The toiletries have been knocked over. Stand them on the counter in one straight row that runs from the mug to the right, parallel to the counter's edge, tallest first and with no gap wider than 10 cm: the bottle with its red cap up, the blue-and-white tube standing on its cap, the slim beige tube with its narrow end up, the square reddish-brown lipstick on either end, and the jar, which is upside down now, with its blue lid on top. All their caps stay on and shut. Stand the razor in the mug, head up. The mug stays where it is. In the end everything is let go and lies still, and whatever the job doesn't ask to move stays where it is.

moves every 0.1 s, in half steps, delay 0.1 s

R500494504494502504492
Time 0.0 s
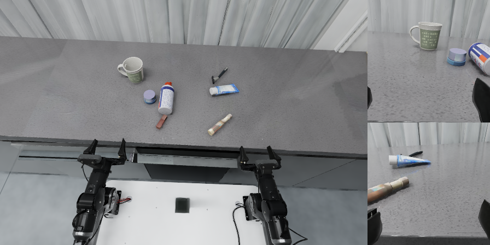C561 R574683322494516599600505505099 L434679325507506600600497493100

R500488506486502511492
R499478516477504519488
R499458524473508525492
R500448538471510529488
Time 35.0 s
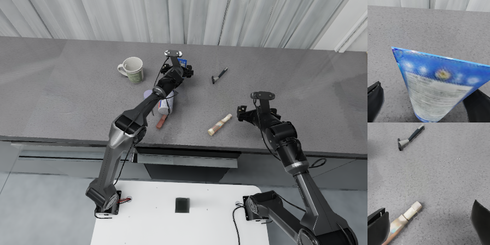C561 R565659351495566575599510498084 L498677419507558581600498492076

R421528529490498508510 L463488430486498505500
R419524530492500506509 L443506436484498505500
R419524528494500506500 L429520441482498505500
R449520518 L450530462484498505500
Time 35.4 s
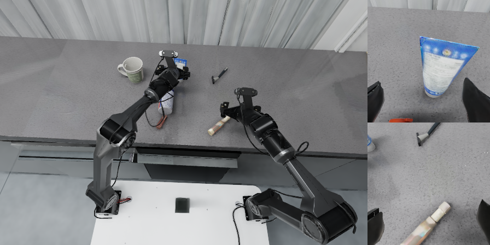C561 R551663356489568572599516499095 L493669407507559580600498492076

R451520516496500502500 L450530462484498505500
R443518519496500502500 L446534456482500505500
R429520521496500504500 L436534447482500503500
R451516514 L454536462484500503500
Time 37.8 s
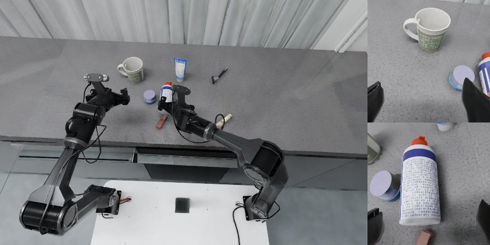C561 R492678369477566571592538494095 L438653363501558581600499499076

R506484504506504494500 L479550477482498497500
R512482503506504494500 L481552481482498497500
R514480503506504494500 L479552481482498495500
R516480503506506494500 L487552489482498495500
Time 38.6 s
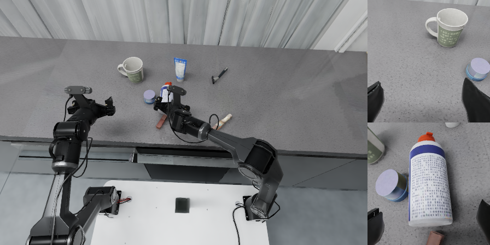C561 R488679369476566572592540494095 L428650351495555584600503504076

R524476501506504492500 L500554508480500491500
R524476501506504492500 L505556514479502489500
R524476501506504492500 L505556514479502489500
R524478501506504492500 L505556514479502489500
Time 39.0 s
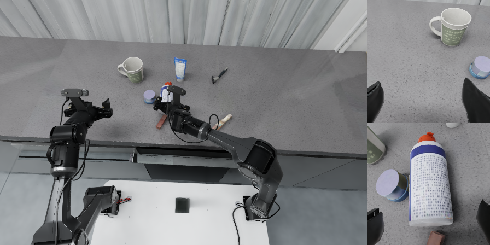C561 R488679369476566572591540494095 L426650349494554584600504505076

R526478501506504492500 L507556516479500489500
R526478501506504492500 L509556520479502489500
R524478501506504492500 L509556522479502489500
R524478501506504492500 L509556524479502489500
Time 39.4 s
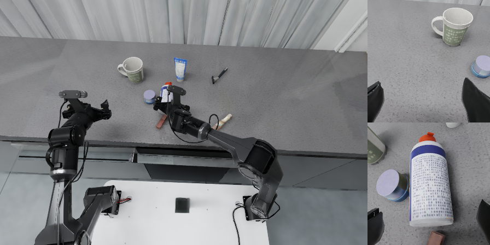C561 R488679369476566572591540494095 L425650348493554584600504505076

R524478501506504492500 L511556524479502489500
R524478501506504492500 L511556526479502489500
R524478501506504492500 L511556526479502489500
R522478501506504494500 L509556526479502489500
R514478499506502496500 L509556526479502489500
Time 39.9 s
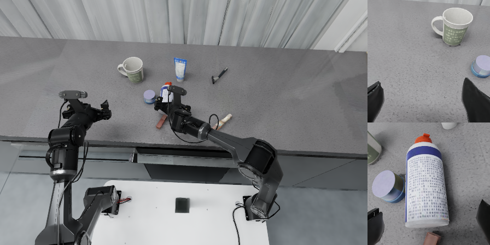C561 R490679370479566572592538493095 L425650347493554584600504505076

R510484500 L509556526479502489500
R506488500 L509556526479502489500
R506490500 L511556526479502489500
R506490500 L511556526479502487500
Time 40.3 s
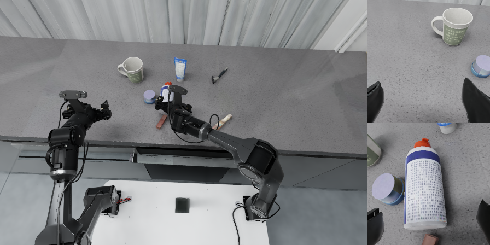C561 R490678370480565573593537493095 L425650347493554584600504505076

R506490500 L509556526479502489500
R506490500 L509556526479502489500
R506490500 L511556526479502487500
R506492500 L511556526479502487500
R504496498 L511556526479502489500
L511556526479502489500
L511556526479502489500
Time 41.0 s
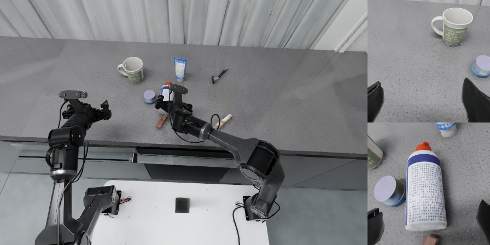C561 R491676370480564574593537493095 L425650347493554584600504505076

L509556526479502489500
L509556526479502489500
L509556526479502489500
L509556526479502489500
L511556526479502489500
L511556526479502489500
L509556526479502489500
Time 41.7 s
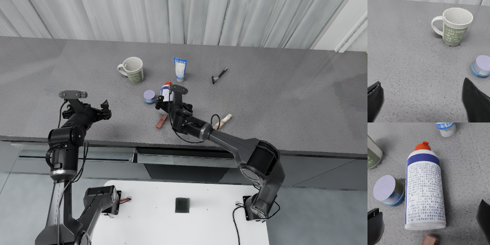C561 R491677369480564574593537493095 L425650347493554584600504505076

L509556526479502489500
R488512511494496502500 L509556526479502489500
R477524519490494504500 L511556526479502489500
R467540533488490507500 L511556526479502489500
R466552544486490507500 L509556526479502489500
R468550543488492507500 L509556526479502489500
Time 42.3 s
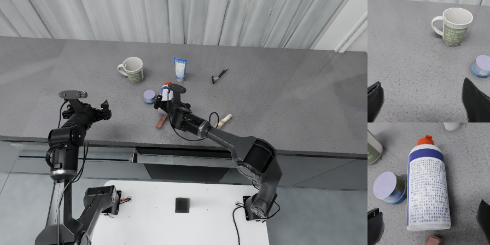C561 R488680372477568570593537494095 L425650347493554584600504505076

R472538535490494506500 L509556526479502489500
R475528529494494506500 L509556526479502489500
R477520527496496506500 L511556526479502489500
R479514525498496508500 L511556526479502489500
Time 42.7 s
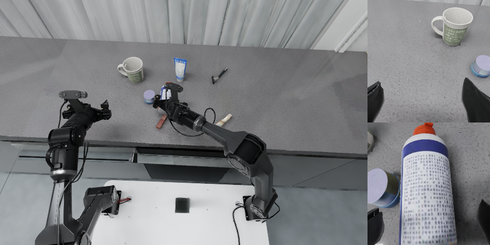C561 R486688377476572566593536495095 L425650347493554584600504505076

R481510521498498508500 L509556526479502489500
R485504517500498508500 L509556526479502489500
R485502517500498508500 L509556526479502489500
R485502517500498508500 L511556526479502489500
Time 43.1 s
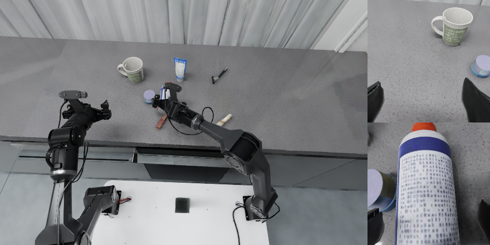C561 R485691379476572565593536495095 L425650347493554584600504505076

R485502517500498508500 L511556526479502487500
R487500515500498508500 L509556526479502489500
R487498515500498510500 L509556526479502489500
R487494513500498510500 L511556526479502489500
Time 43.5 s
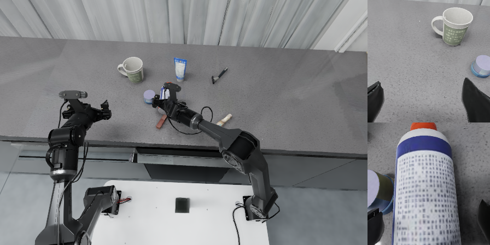C561 R485693380476573564593535495095 L425650347493554584600504505076

R486494511500498510500 L511556526479502489500
R486492509500500508460 L509556526479502489500
R486492509500500508460 L509556526479502489500
R488492509500500508460 L509556526479502489500
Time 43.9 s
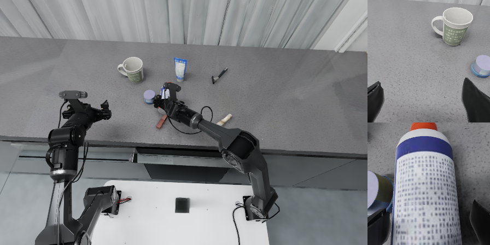C561 R484693381475572564593536495071 L425650347493554584600504505076

R490494506500500508460 L511556526479502489500
R490494506500500508460 L511556526479502489500
R490494506500500508460 L509556526479502489500
R492494506500500508490 L509556526479502489500
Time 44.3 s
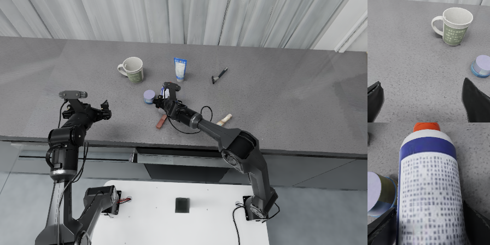C561 R484693381475572565593536495062 L425650347493554584600504505076

R490496504500498506490 L509556526479502489500
R490494506500498506490 L511556526479502489500
R492494506500500508490 L511556526479502489500
R492494506500500508490 L509556526479502489500
R490496504500500508490 L509556526479502489500
R492496506500500506490 L509556526479502489500
R490494506500498506490 L509556526479502489500
R490494504500498508490 L511556526479502489500
R492494506500500508490 L511556526479502489500
R490494506500500508490 L509556526479502489500
R490496504500500508490 L509556526479502489500
R490494506500500508490 L509556526479502489500
R490494506500498506490 L509556526479502489500
R490494506500498506490 L511556526479502489500
R490494506500500508490 L511556526479502489500
R492494506500500508490 L509556526479502489500
R492494504500500508490 L509556526479502489500
R490496506500500508490 L509556526479502489500
R490494506500498506490 L511556526479502489500
R492494506500498506490 L511556526479502489500
R492494506500500508490 L509556526479502489500
R490494506500500508490 L509556526479502489500
R490494504500500508490 L509556526479502489500
R490494506500500508490 L511556526479502489500
R490496506500498506490 L511556526479502487500
R492496504500498506490 L509556526479502489500
R492494506500500508490 L509556526479502489500
R490494506500500508490 L511556526479502489500
R490494504500500508490 L511556526479502489500
R490494506500500508490 L509556526479502489500
R484472511506496510490 L525554527475504481505
R479448515513494513490 L539554528471508475505
R480422509515492513490 L559552529465510470508
R484396503517492511490 L574548533462514464506
R486380499519490511490 L574550533462512464500
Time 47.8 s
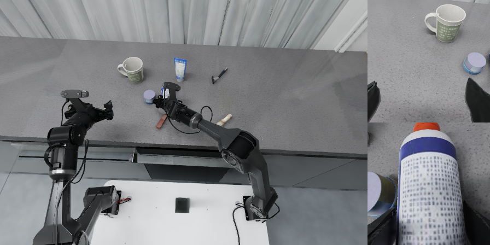C561 R484692381476572565594535496062 L429649347499557582600499502085

R495378476526484507490 L583550530458514462505
R502388454534478501490 L595546530456516458505
R507402438538474494490 L607544527452516454508
R511412433540472492490 L613544527450518454506
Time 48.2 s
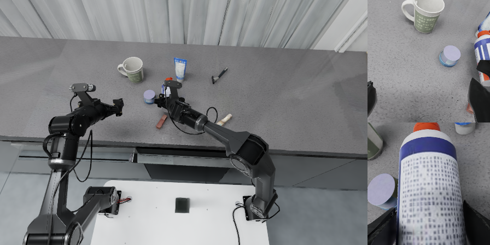C561 R487682376475567570595529506062 L439649348513565575599484497092

R515418433540472492490 L615542523450518454500
R519422435540472490490 L617536519450518454500
R508436460528480497490 L591540518458514464500
R510440462528482497490 L593536516456514466500
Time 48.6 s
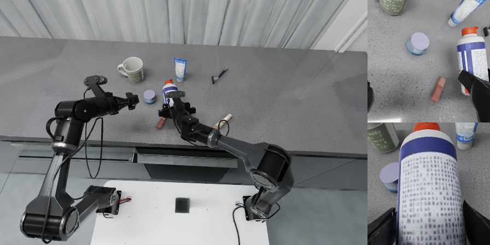C561 R492674365470557577596517524062 L453647350531571564593465494096

R516442453530480495490 L601532514454516462500
R516452465524486495490 L589534512459516468500
R513452469524486497490 L597532510458516466500
R511454472522488497490 L603528510456518464500
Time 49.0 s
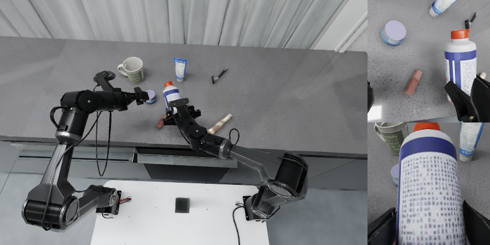C561 R495668357465548580593508536062 L462646350543572555588453494096

R513462477520492497490 L594530508459516468500
R509464484518494497490 L588532506459516470500
R510468492514498499490 L584532504461516474500
R510472494512498499490 L582532504461516474500
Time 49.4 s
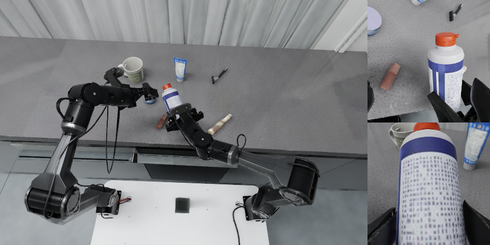C561 R496665352459543581590503544062 L471644351553570548582442494096

R508474500510500502490 L568534503465514478500
R508478504508502502490 L564534501467514481500
R506480506508504502490 L562534499469512483500
R506480506508504502490 L560534499469512483500
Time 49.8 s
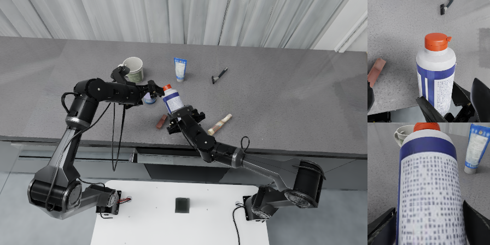C561 R497663350457540581588501547062 L477643351558569543578438495096

R506480506506504502490 L558536499469512483500
R506480508506506502490 L556536500469512483500
R506480510506506502490 L556536500469512483500
R507484512506506502490 L556534500469512483500
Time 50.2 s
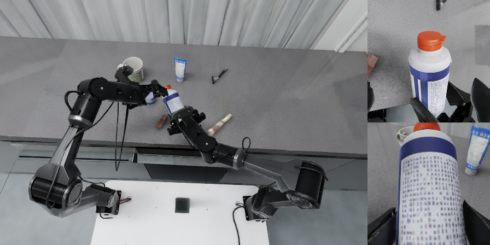C561 R497663349456539580588500548062 L480643351560569540576435496096

R507484514504508502490 L552534500471512485500
R507484514504508502490 L548536500471512487500
R505482514504508502490 L544536500473510487500
R507482514504508502490 L542536500473510487500
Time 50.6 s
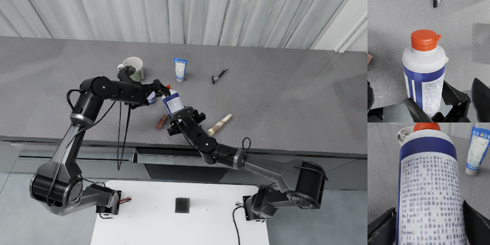C561 R497663349455539580587500549062 L481643351562568539575434496096

R507482514504508502490 L540536500473510489500
R507482514504508502490 L540536500473510489500
R507482514504508502490 L540536500473510489500
R507482514504508502490 L538536500473510489500
R507484512504508502490 L538538500473510489500
R504488510504506502490 L538538500473510489500
R502494506 L538538500473510489500
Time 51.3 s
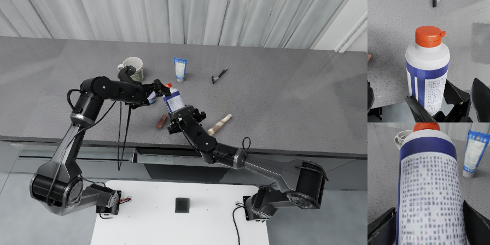C561 R497661350457538582588500547062 L482642351562568539575434496096

R498498504 L538538500473510489500
R498498504 L538538500473510489500
R498498504 L534532501478508491500
R498498504 L526520499484506491500
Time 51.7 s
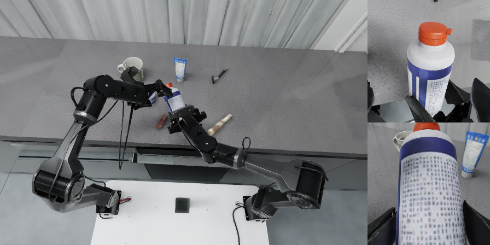C561 R498661350457538582589500546062 L484645351564569534574432499096

R498498504 L518510497490504492500
R498498504 L512504495492504494500
L510506496492504496500
L510506496494502496500
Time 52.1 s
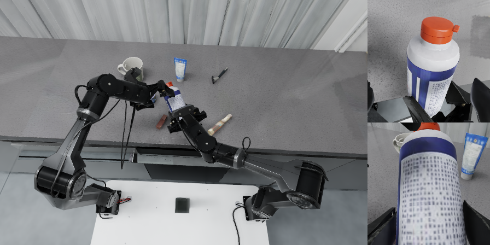C561 R498660351458537583589500546062 L485647351565569531573431500096

L510504498494502494500
L510502498494502494500
L510502498494502496500
L510504498494502496500
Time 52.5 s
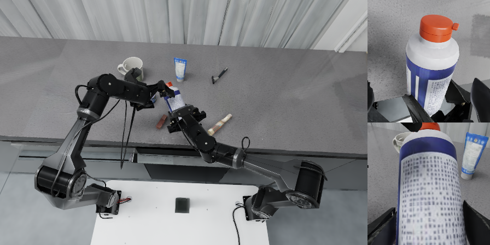C561 R497661351458537583589500546062 L485647351565569530573431500096

L510502498494502494500
L510504498496502496500
L510504498496502496500
L520510505496500496500
L529516513498498496500
L537528522
L537536526498496498500
L535540524498496498500
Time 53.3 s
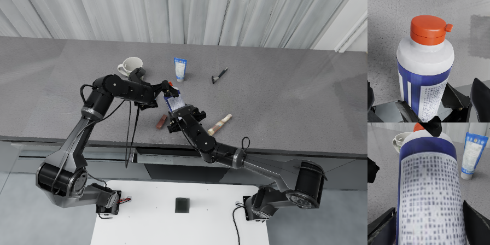C561 R497661351458537583589500546062 L489648353566568531572431499096

L529534519
L525528515498496498500
L521526511
L516524509
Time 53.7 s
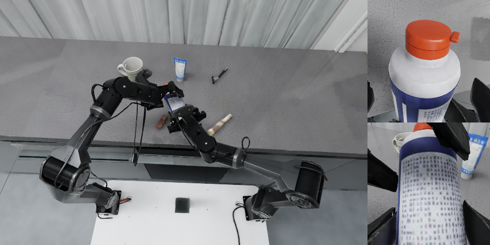C561 R497661351458537583589500546062 L493652356565568533572431499096

L514522507
L512520507494496498500
L514520507494494498500
L512518505496496498500
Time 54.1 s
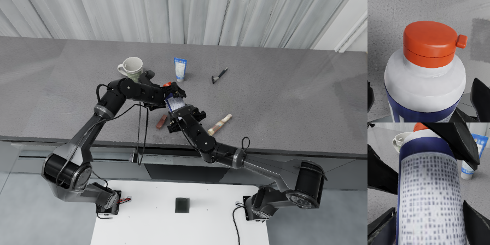C561 R497661351458537583589500546062 L495655357565568533572431500096

L508516504498500500500
L506512502
L506510502500502500500
L504510502502504500460
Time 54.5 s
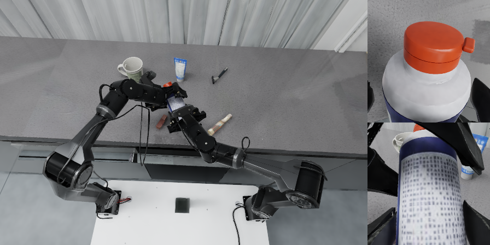C561 R497661351458537583589500546062 L496656357565569533572431502096

L504508502504504502460
L504508502502504502460
L504506500502504500460
L504506500502504500460
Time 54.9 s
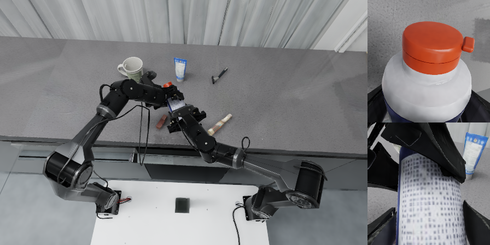C561 R497661351458537583589500546062 L496656357565569533573432499063

L504508500504506502460
L504506500504506502490
L504506500506508502490
L504508500506508502490
L504508500506508504490
L504508500504508504490
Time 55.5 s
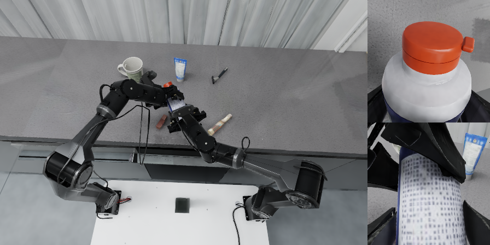C561 R498661351458537583589499545062 L497656358565568534573431499063

L502508500504508504490
L502508500504508504490
L502508500504508504490
L502508500504508504490
L502508500504508504490
L502506498504506504490
L502506498504506504490
L502504498504506504490
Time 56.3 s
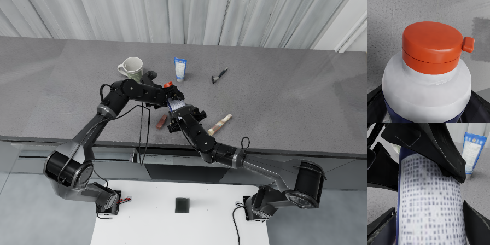C561 R498661351459537583589499545062 L497656358565568533573431499063

L502504498504506504490
L502504498504506504490
L502504498504506504490
L502504498504506502490
L502504498504506502490
L502504498504506504490
L500504498504504504490
L500504498504504504490
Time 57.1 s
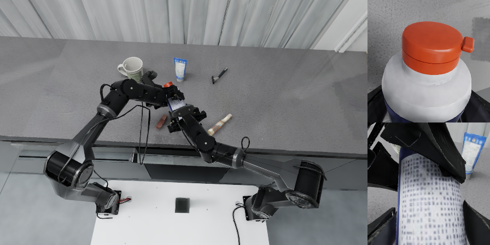C561 R498661351459537583589499545062 L497656358565568533573431498063

L500504498504504504490
L500504498504504502490
L500504498504504502490
L500504498504504504490
L500504498504504504490
L500504498
R500504498498500500528 L502498498504504500490
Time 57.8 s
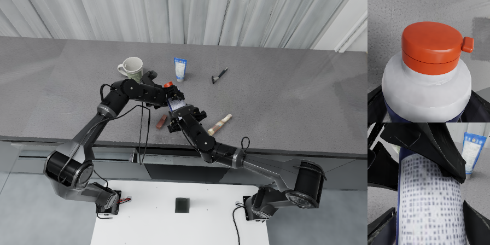C561 R498661351459537583589499545062 L497656358565568533573431498063

R500510496496500498528 L504492500506502498490
R502516498494500498522 L504484502504498496490
R510536502492506492500 L506464504497488486490
R512548503490506490500 L506450506497484480490
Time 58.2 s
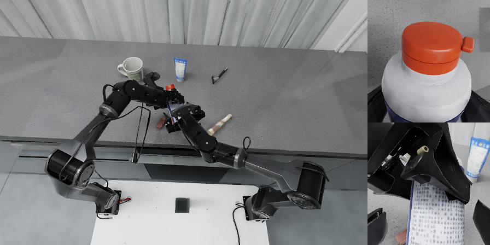C561 R496658350454536581588502548088 L497660357564570531576437488063

R512550503490506490500 L508444508499482478490
R521542481492506490500 L506444508501484478490
R532532459493504488500 L504446510503484478490
R548522442493506488500 L502446510503486480490
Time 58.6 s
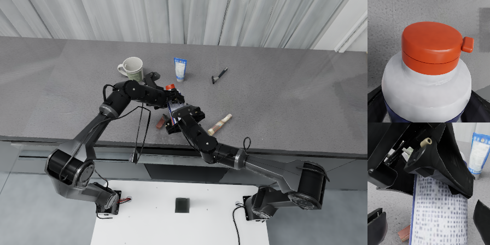C561 R496659347453537580587503549088 L497659358564570532576437487063

R559512439493510486500 L502448508501486480490
R561512441493512486500 L500450508501484480490
R571514477491518488500 L495452514501482480490
R581518514490526490500 L487454519501478478490
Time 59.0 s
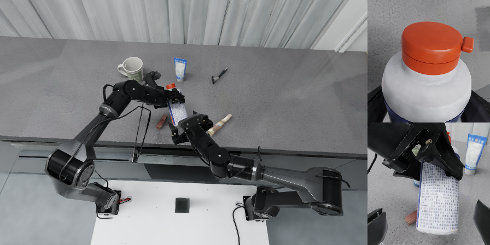C561 R502653336454537580587505548088 L497659358564569533576437483063

R586518538490530492500 L483456523503476478490
R564526533492524490500 L487456519501476478490
R556534544490522490500 L477456529509478478490
R556540556490524490500 L468456539517478479490
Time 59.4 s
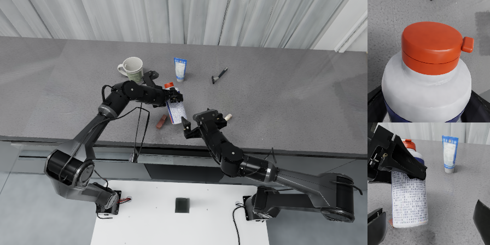C561 R514650340463538585593509537088 L495660360564568536576437483063

R563542567488528493500 L460458552523478481490
R542540548490520492500 L470456541517478479490
R534550551488518493489 L472458543517478479490
R535560561486518493489 L470460547519478481490
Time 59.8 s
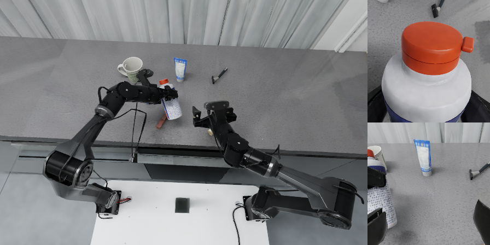C561 R524650348474540588597512523085 L490661367563563545576440477063

R541570572484522493495 L468460553525478483490
R528566555486516493500 L474460543517480481490
R525568557486516493488 L476464547517478481490
R527570567484520495488 L478468551517478483490
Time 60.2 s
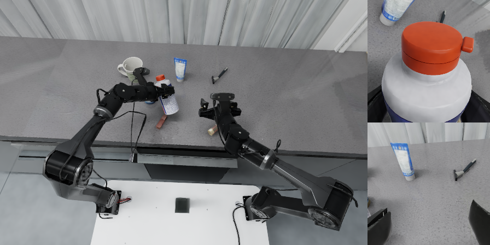C561 R531652357484542589598513512075 L487661372562557554577444469063

R533572579484524495494 L475472559521478485490
R525566561486518495500 L478468547515480483490
R523564561486518497489 L480464545515480483490
R523564571486522497489 L482462545515482483490
